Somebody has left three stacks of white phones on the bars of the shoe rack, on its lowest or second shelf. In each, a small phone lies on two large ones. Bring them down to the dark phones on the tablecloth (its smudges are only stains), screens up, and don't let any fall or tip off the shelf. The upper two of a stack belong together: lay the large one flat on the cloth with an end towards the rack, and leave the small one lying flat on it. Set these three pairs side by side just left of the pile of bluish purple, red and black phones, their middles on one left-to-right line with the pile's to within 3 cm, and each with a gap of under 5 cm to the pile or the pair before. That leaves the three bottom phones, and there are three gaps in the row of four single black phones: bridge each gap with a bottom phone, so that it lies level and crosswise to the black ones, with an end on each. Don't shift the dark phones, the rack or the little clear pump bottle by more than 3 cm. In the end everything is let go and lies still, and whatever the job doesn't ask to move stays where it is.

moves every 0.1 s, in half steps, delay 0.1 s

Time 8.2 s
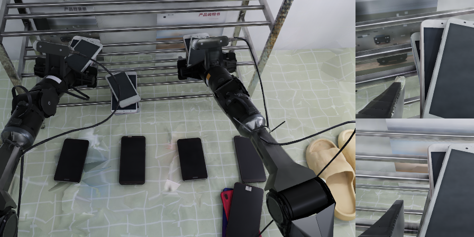C558 R523665402479545587597500523100 L444668392514542590599501484101

hold
hold
R504500500500500500480 L500500500500502500480
R510500503502500500480 L500500500500502500480
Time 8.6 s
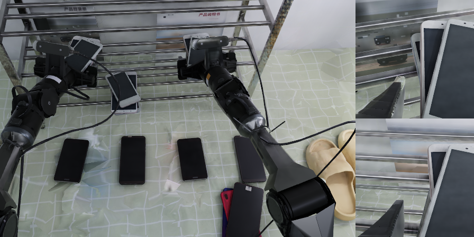C558 R523665402479545587597500523091 L444668392514542590599500484091

R512500503500500500470 L500500500500500500470
R508502501500500500479 L500500498500500500479
R506506499498500500488 L498502500500500500485
R506506499498500500495 L498500500500500500485
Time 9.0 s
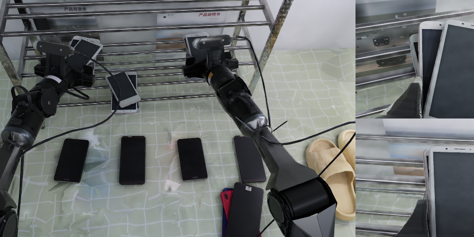C558 R524664403479544587597500523066 L444667392515542590599501484076

R506498499498500500495 L498492498500500500485
R506490497498500500495 L500484496
R507476491498502500505 L499472490
R508462485 L500458484
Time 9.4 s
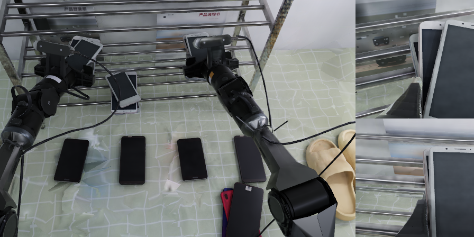C558 R524664403478545587597501524066 L444667391514542589599501484076

R510458479 L498454480
R506454475 L496448478
R504460480 L496450483506500499490
R501472486 L495454491508498499490
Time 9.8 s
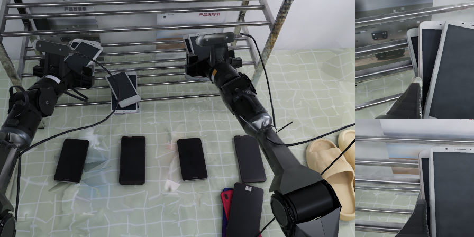C558 R526660401480545587597501522066 L445666388515546587598501482076

R499484490 L492458497510498499490
R499490492 L492462497510498499490
R499490492 L494462497510498501490
R499488494 L494460499510498499490
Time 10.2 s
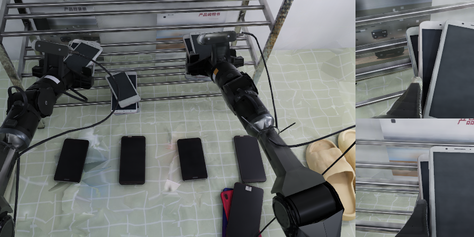C558 R526659400480545587597501522066 L444666388515546587598500483076

R498490496 L494462501510498499490
R498494498 L494470501508498499490
L496478504506498499490
L500486504
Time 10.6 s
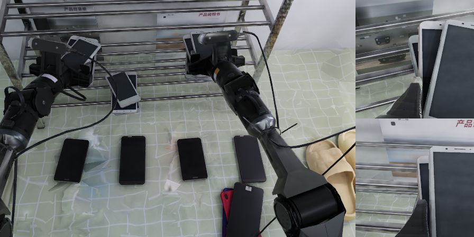C558 R527658400480545587597500522066 L444662388515544589599501483076

L502492502
hold
hold
hold
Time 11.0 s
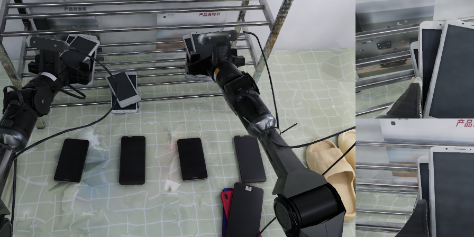C558 R527658400480545587597500522066 L444661388514542589599500484076

hold
hold
hold
R499502506500498500500 L498498484
R499508512 L493496465500502500490
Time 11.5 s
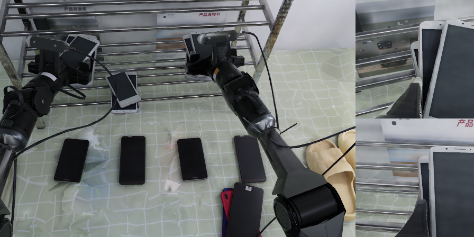C558 R526658400480545587597500523066 L443660388514542589599501484076

R498512518500496500500 L492496439500504502490
R498522522500496500500 L489498423
R500526520 L487502426498504500490
R504524518500496500500 L489506425
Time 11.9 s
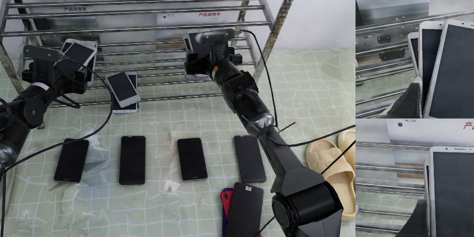C558 R525659401477545586597500525066 L443658378516542590598501482076

R504518518 L494512421
R504516518 L496518415
R502512516 L498518440
R503510514 L504526440
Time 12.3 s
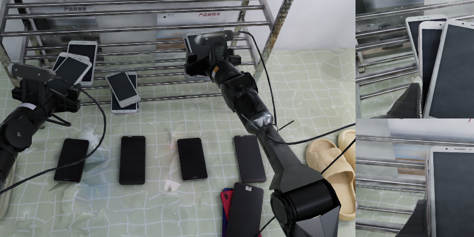C558 R524662402476546585596500527066 L442657363517541590598500481076

R505510513 L508534433
R505510511 L512542419
R505510511 L512534441
R505512511 L517542445
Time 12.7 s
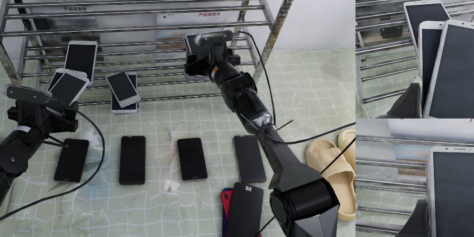C558 R524661402475545586596500527066 L442660352516540590598501482076

R507514509 L521554444496498500490
R507514509 L526566434
R507514509 L521556450
R507514509500500500514 L523558454494498499490
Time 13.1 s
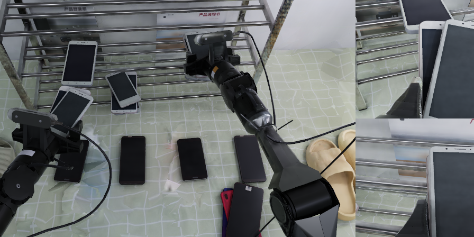C558 R524661403475545586596500527066 L446666343515540590599501483076

R505512507500500500510 L527564452494496499490
R504512504498500500505 L531574445494494499490
R502516500 L522562458494494499490
R500516500496500498525 L522562460494494501490
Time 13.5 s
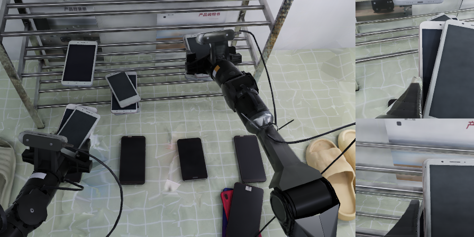C558 R525661404475543587596500527076 L450673335513540591599500486076

R500514500496500498525 L528566457494494501490
R500510498498500498512 L535576447494492503490
R500506498 L524564458494494501490
L522568460492494501490
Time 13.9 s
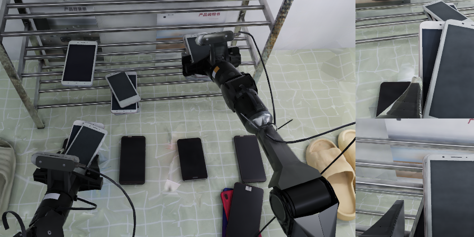C558 R525663404475544586596500527100 L455680328509539592599500490076

L526578456492492503490
L535588449492492503490
L522574460489494505490
R500500500 L520572460492494503490
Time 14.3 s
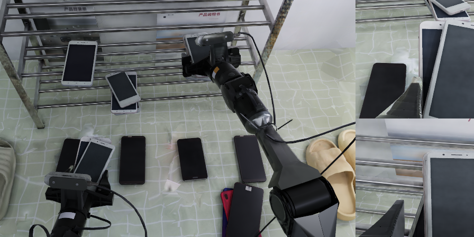C558 R525663404475544586596500527100 L460688322506539592600499494076

R500502500 L523578454491492505490
R500504500 L527588446491492505490
R500504500 L516574457491494505490
R500506500 L510572459493494505490
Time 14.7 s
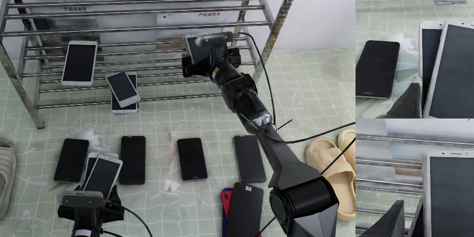C558 R525663404476545586596500527100 L465697316502541591600499499076

R498506500 L512578455495494508490
R498506500 L515588447493492507490
L506572458493494507490
R498498502 L497568466495494508490
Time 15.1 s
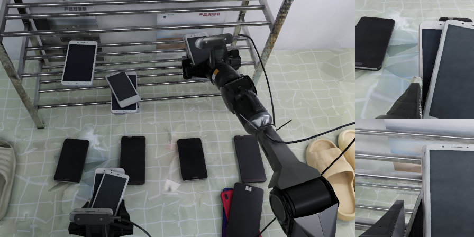C558 R525665403476546586596499527100 L469706310499542591600498502076

R498498502 L493566469495496508490
R498498502 L493566469495496510490
R498498502 L488554475495498510490
R498496502 L484548480497498510490
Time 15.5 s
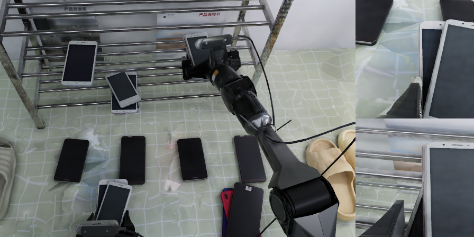C558 R525666403476546586596499527100 L471713306497542591600498504076

R498496502 L481544484497498510490
R498496502 L481542486497500510490
R498496502 L483540488495500512490
R498496502 L483532488497502512490
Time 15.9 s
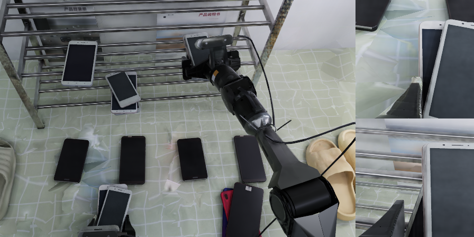C558 R525665403476545586596500527100 L471717305495542591600497506076

L483532490497502512490
L485532491497502510490
L485534491497502510490
L485530491497502510490
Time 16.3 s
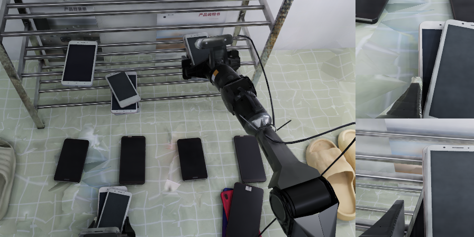C558 R525665404476544586596500527100 L471720305495542590600497507076

L485522492497504512490
L485518492497504512490
L483516492497502512515
L483516492497502512515
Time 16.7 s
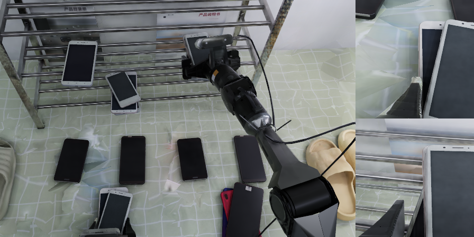C558 R525665404476544586596500527100 L471720305496542591600497506079

L483516492497502512511
L483524490493502511500
L489522491493502507500
L493516493493502505500
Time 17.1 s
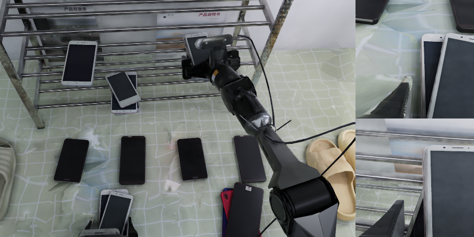C558 R525665404476544586596500527100 L470721305495541591600500506090

L497512494
L498508496
L498506498
hold
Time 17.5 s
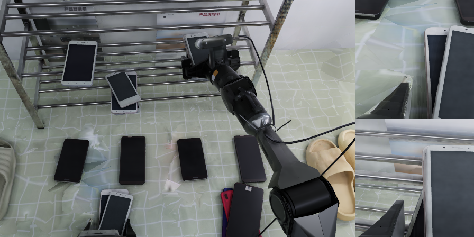C558 R525665404476544586596500527100 L469722304495543590600501505090

hold
hold
hold
R500500500498500500481 L500490502
R500500500498500502481 L500478502
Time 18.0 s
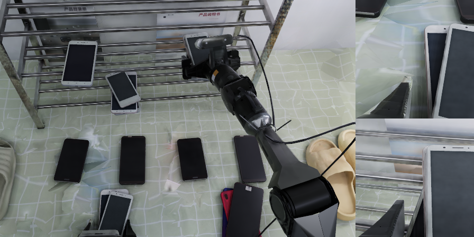C558 R525665404476544586596500527091 L469722304495543590600501505090

R500500500498500502470 L499460506
R500500498498500502478 L499446512
R500502498498502500485 L497440532502496500510
R500502498498502500485 L495438552502494500510
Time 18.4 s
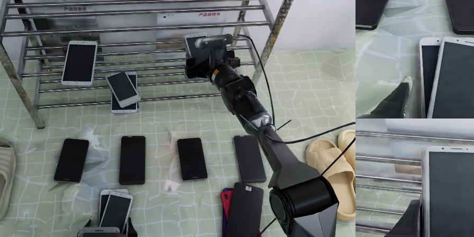C558 R525665404475544586596500528076 L470716305496543590600502503095

R502502498498502502485 L501446552502494498505
R502496498 L506454563
R502490498 L509460573500496498500
R500486496 L512460584
